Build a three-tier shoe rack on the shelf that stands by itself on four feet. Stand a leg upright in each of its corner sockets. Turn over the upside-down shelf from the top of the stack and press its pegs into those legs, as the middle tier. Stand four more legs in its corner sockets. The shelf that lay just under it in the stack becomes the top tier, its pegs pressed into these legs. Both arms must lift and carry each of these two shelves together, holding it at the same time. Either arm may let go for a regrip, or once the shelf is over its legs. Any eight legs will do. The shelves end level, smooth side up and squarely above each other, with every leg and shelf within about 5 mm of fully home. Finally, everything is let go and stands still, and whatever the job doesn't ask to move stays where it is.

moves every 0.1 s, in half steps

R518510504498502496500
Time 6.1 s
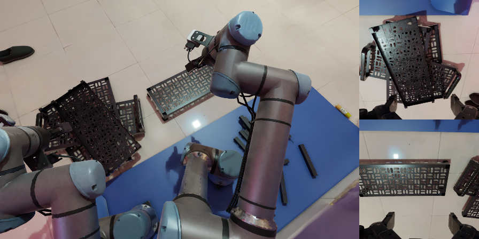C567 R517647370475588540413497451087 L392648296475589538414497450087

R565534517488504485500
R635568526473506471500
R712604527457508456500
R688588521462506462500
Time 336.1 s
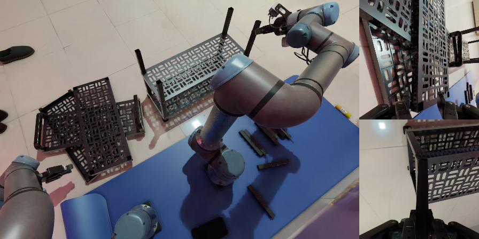C567 R590667438449569551416474452022 L371722280567559544556420522048

R497492482523500493490
R497494482523500493490
R497494482520500494490
R496496483519500496490
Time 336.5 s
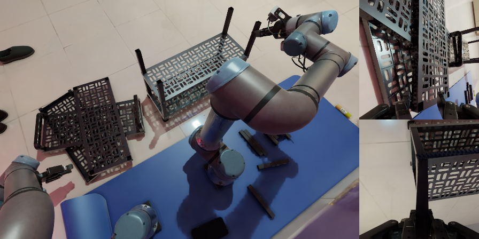C567 R590666435451565559416482450022 L371722280567559544556420522048

R497496486517500496490
R499496487517500496490
R499498487515500495490
R499498487514500497490
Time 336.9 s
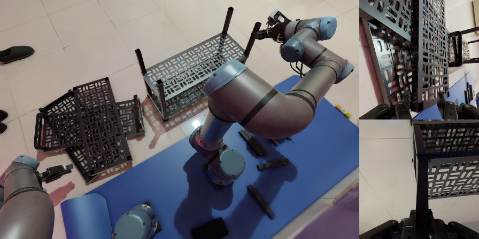C567 R589666434452561563415487448022 L371722280567559544556420522048

R499498487514500497490
R499498487514500497490
R499498490511500497490
R499498490511500497490
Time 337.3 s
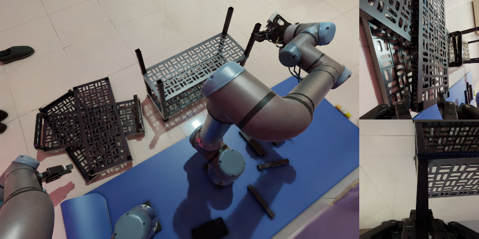C567 R589666433453559565415490448022 L371722280567559544556420522048

R499500490511500497490
R501500491509500496490
R501500491509500496490
R500500493508500498490
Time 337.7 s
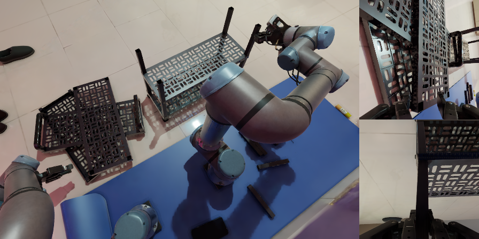C567 R589666431453557568415493447022 L371722280567559544556420522048

R500500493508500498490
R500502493508500498490
R500502493508500498490
R500504493508500498490
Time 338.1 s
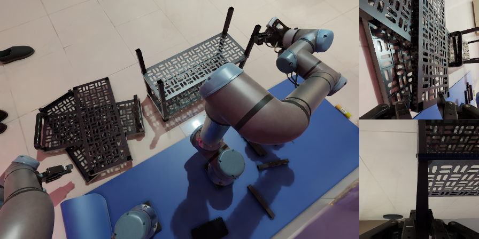C567 R589666431453555569415495447022 L371722280567559544556420522048

R500502493508500498490
R499502494506500499490
R500500496
hold
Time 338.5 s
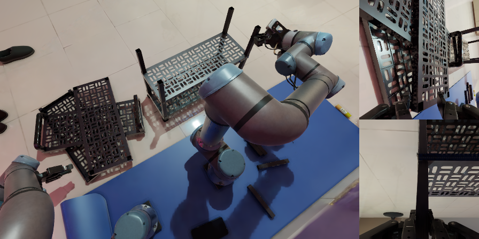C567 R589666430454553571415497447022 L371722280567559544556420522048

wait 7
R499502497503500499490
R499504494
R498506492506500499490
R500504493
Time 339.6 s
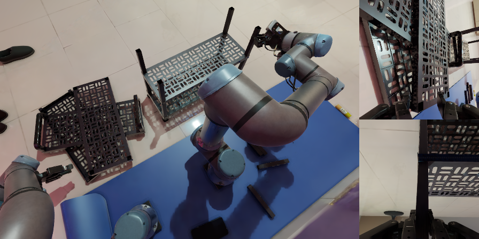C567 R589666429454552572415498447022 L371722280567559544556420522048

R500506493
R500506493504500498490
R500506493
R497506493504500498490
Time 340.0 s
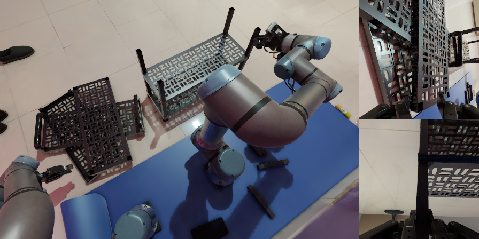C567 R589667428454551573415500447022 L371722280567559544556420522048

R499504494
R498506496
R498506496
R499506497
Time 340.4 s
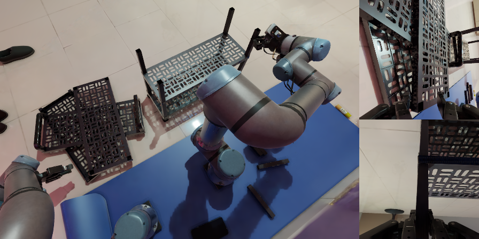C567 R589668428455551573415501447022 L371722280567559544556420522048

R499508497502500501490
R499506497
R499506497
R499506497
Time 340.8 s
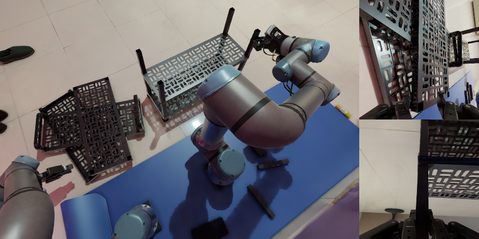C567 R589668428455550574415501447022 L371722280567559544556420522048

R498508499
R498506499
R500506500
R500508500
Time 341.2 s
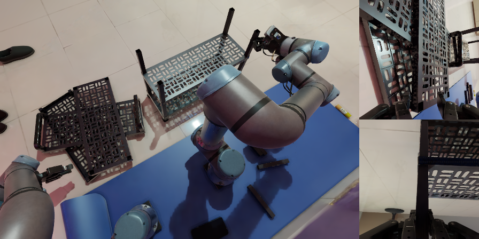C567 R588669427455550574415501447022 L371722280567559544556420522048

R500506500
R500506500
R500506500
R500504500
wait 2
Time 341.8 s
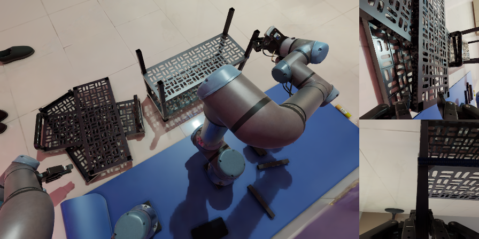C567 R588669427455550574415501447022 L371722280567559544556420522048

R500502500500500500524
R500502500500500500524
R500502500500500500524
R500502500500500500524
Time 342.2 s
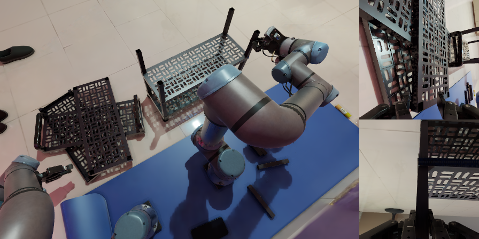C567 R588670427455550574415501447022 L371722280567559544556420522048

R500500500500500500523
R500498500500500500508
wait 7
R504490493
R508482486
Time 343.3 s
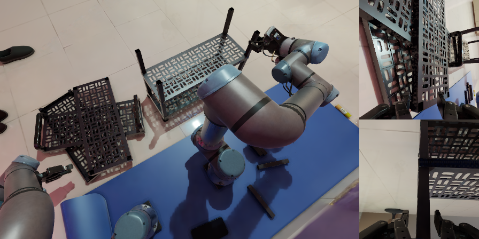C567 R589669427454550574415501447045 L371722280567559544556420522048

R511480483
R514474478
R515470476
R516468475
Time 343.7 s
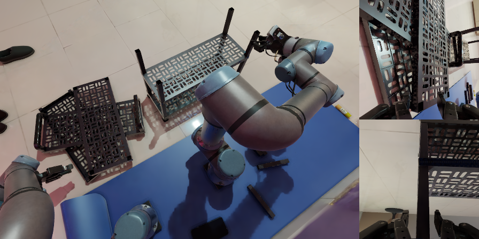C567 R590667425454550574415501447045 L371722280567559544556420522048

R517466473
R517464473
R518464471
R513470475
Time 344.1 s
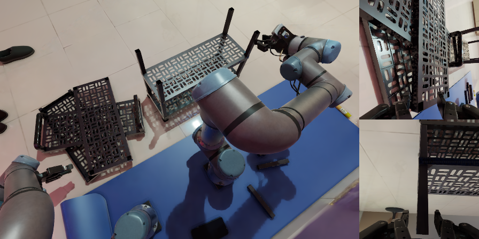C567 R592662421454550574415501447045 L371722280567559544556420522048

R509478482
R505488489
R503494495
R502498497
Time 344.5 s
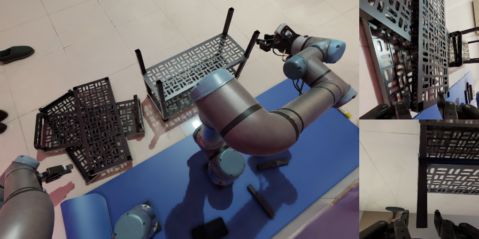C567 R593660420454550574415501447045 L371722280567559544556420522048

hold
hold
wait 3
R494500499499502502500
R477502488493504507500
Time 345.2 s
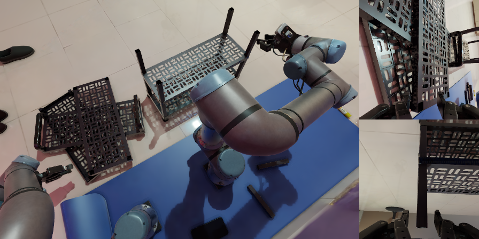C567 R593660419455550574415501447045 L371722280567559544556420522048

R451506472482506517500
R419510449470510529500
R381516426457514539500
R348522400444518548500
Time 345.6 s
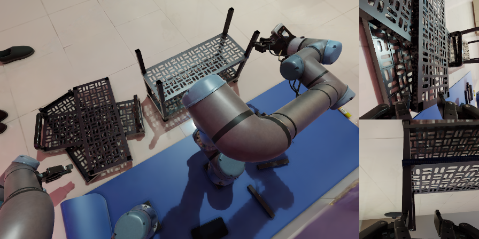C567 R587660416453552571414490450045 L371722280567559544556420522048

R319530375432522556500
R293538349421526562500
R334534377437520548500
R321540360429522550500
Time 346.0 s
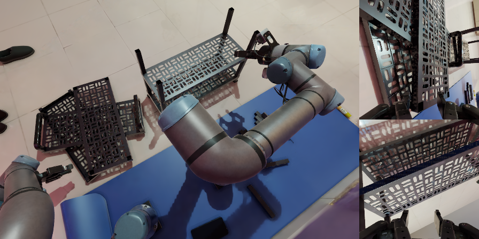C567 R563664399445559559417455468045 L371722280567559544556420522048

R308546340422524550500
R345538370437520541500
R325544343426522543500
R311552323417524545500
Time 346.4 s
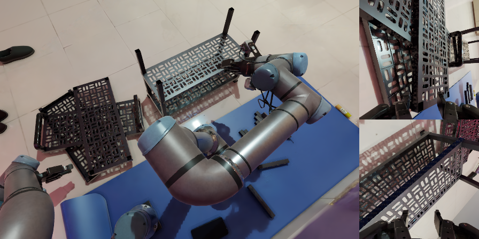C567 R543669382438564546425434492045 L371722280567559544556420522048

R348542355433518536500
R334550332423520537500
R327552316418520536500
R363542350434516527500
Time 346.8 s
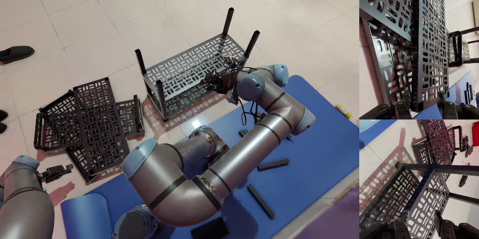C567 R522674362431566531437425520045 L371722280567559544556420522048

R356546334426516527500
R357548328425516526500
R357550318420516526500
R361550319420516523500
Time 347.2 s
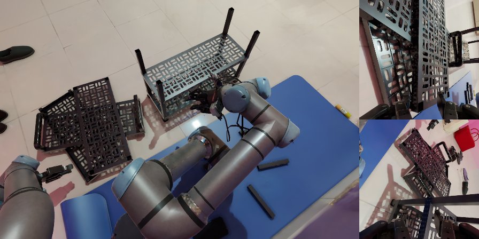C567 R505680342425565516448429547045 L371722280567559544556420522048

R379544335427514518500
R400538362439510514500
R430528397456508510500
R454518434471504505500
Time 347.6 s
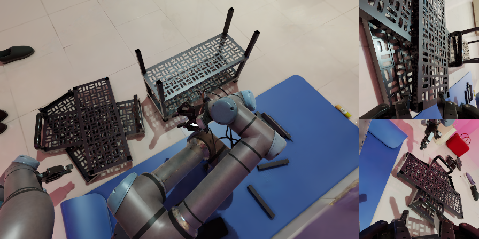C567 R493684326422562504455440566045 L371722280567559544556420522048

R475510461483502504500
R487506480492500502500
R493504489
R497502493
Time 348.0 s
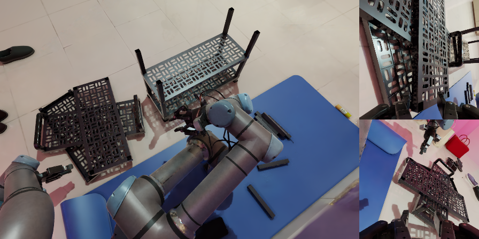C567 R490685321421561500456443570045 L371722280567559544556420522048

R498502496
hold
hold
hold
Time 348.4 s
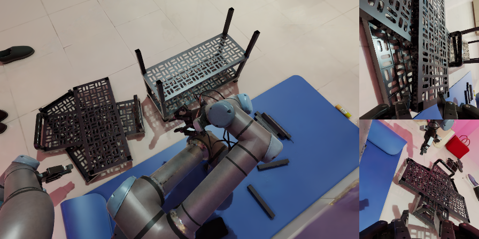C567 R490685321421561500456444570045 L371722280567559544556420522048

R497498501499502502500
R486490503495502508500
R471478505488504519500
R451462507480508532500
R435444509469510546500
R420430511457514558500
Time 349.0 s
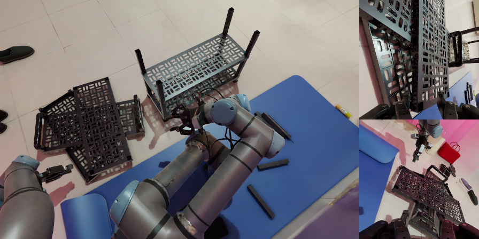C567 R485682321414551498465444575045 L371722280567559544556420522048

R411420518442518565500
R405416523427522568500
R403420531413524568500
R405434539397526563500
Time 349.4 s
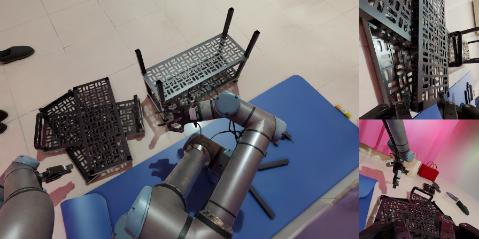C567 R473672323403524495486461591045 L371722280567559544556420522048

R405458547382528556500
R404490551370530546500
R404528548361530533500
R402572540355528517500
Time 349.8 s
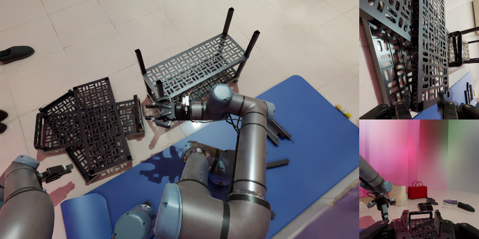C567 R462668329400501501501510600045 L371722280567559544556420522048

R402616524352526502500
R407654501355524487500
R415686473361522474500
R430708447369518460500
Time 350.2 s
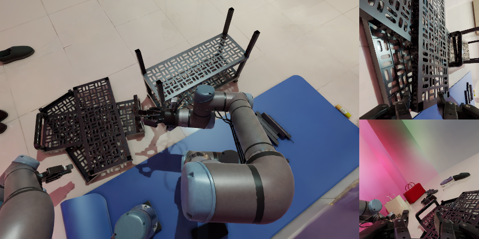C567 R450684331401505509511565575045 L371722280567559544556420522048

R445716423380514453500
R462714406394512448500
R480698396409508445500
R495674398426506449500
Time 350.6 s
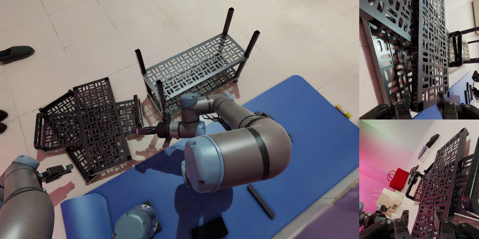C567 R445709321405529507529588538045 L371722280567559544556420522048

R505642409442504457500
R509604430459502467500
R507566455473502479500
R505538473485500486500
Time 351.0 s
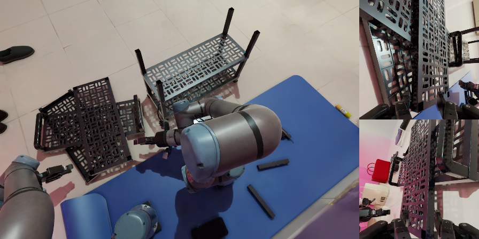C567 R445722312410543501542588521045 L371722280567559544556420522048

R503520488493500493500
R503510495
R501504498
hold
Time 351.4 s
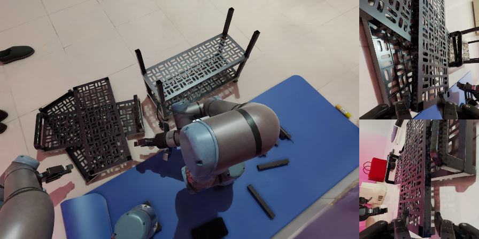C567 R445724310411546499545588518045 L371722280567559544556420522048

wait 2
R493508503
R478526505500500496500
R450548509
R419566508501500494500
R393574506502502497500
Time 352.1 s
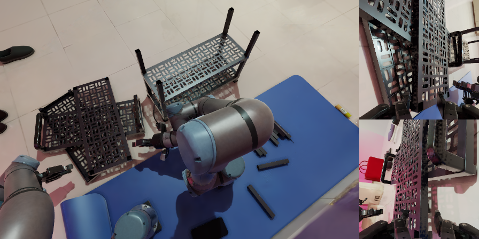C567 R441730311412548499547586518045 L371722280567559544556420522048

R381568501502504501500
R393552497
R422534496
R451518495
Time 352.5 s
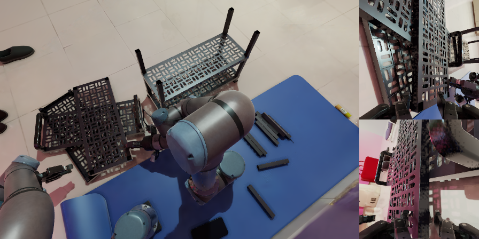C567 R429737311412548501547586518045 L371722280567559544556420522048

R473508497
R487504499
R493500500
R496500500
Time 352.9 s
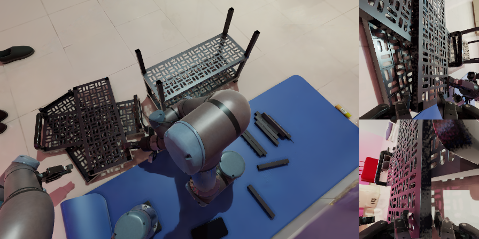C567 R426738310412547501547587518045 L371722280567559544556420522048

hold
hold
L507510507
L527538524
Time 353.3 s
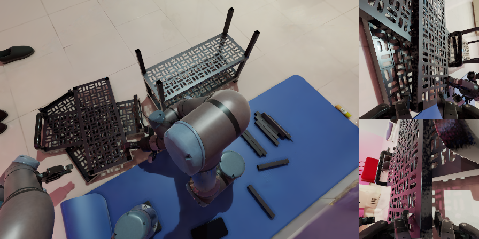C567 R426737310412547501546587518045 L371722281567559544556420522048

L557570545
L584594558499502497500
L599602560
L592588548
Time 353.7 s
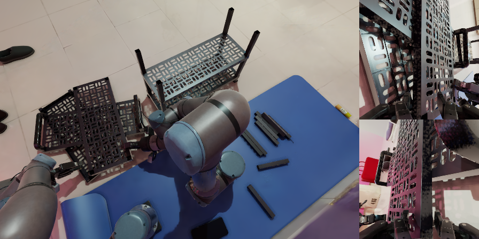C567 R426737310412547501546587518045 L378730286568559544556420522048

L569562534
L545538519
L524520510
L513510506
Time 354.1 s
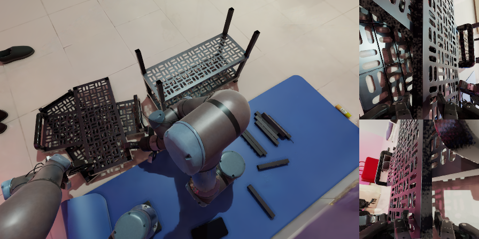C567 R426737310412547501546587518045 L386737290568559543556420522048

L506504501
L504502500
hold
hold
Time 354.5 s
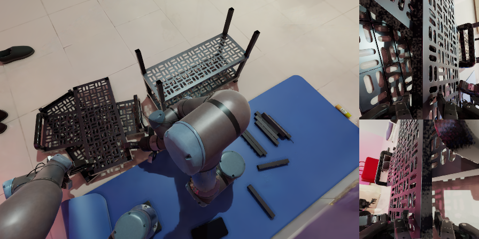C567 R426737310412547501546587518045 L387738290568559543555420522048

hold
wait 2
R500500500500500500460 L498500499501500498460
R500500500500500500460 L498500499501500498460
R500500500500500500460 L497500501501500498460
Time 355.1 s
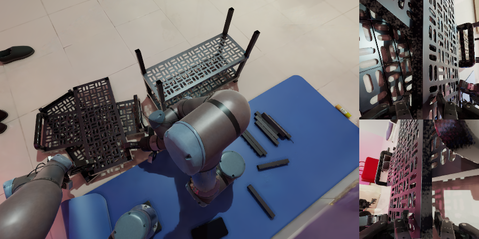C567 R426737310412547501546587518045 L387738290569558543555419522047

hold
R500498500500500500462 L499500502500500500463
R498498499500500500466 L500500500500500500463
R498498499500500500466 L500500500499500502463
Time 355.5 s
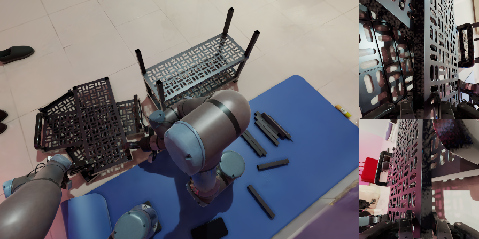C567 R426738311412547501547587518034 L387738290569558544555419522036

R498498499500500500466
hold
hold
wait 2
R498488499500500504490 L499488502501502498490
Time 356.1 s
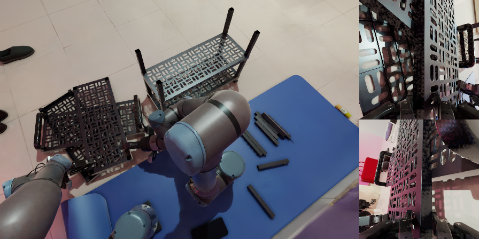C567 R426737310412547501547587518034 L386738290569558544555419522036

R495478497499502506490 L496476500502504497490
R494470494497502508490 L493466500503504495490
R491464492496504510490 L491458499503506492490
R490462489495504511490 L489454498503506492490
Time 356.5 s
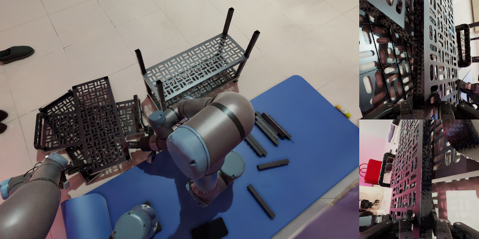C567 R425734310411545502544588517033 L385735290570557543554418520036

R489460488495504511490 L488452497504506490490
R489460488494506513490 L488450497502506489490
R487458487494506513490 L488450497503506488490
R490468489495504511490 L491460499504504490490
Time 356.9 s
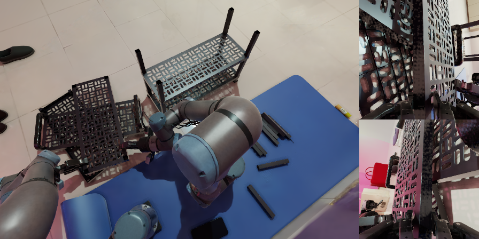C567 R424729309409540503540590514032 L383729289574553542551416518035

R490468489495504511490 L489460498503504492490
R489468488495504511490 L489460498501504491490
R487466487495504511490 L488458497501504491490
R487464487494506513490 L488456497501506491490
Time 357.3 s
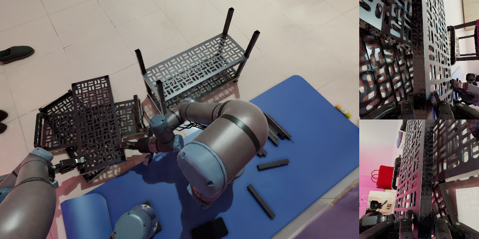C567 R423725308407536504537592511032 L382724289576550541548414516034

R486462484494506513490 L486454496501506491490
R489468488495504511490 L490462496500506493490
R489468488495504511490 L489462495500506493490
R487468487495504511490 L489462495499506494490
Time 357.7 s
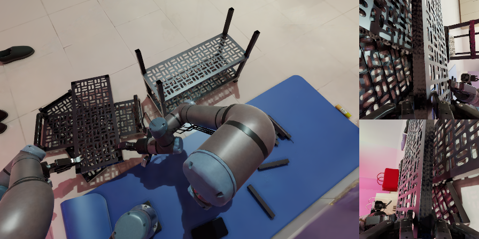C567 R421721306405532505532594508031 L380719289578548539546413515032

R487466487495506511490 L486460496499506494490
R485464486494506513490 L486456496500506493490
R485464486494506513490 L486456496500506493490
R487470487495504511490 L488462497499504494490
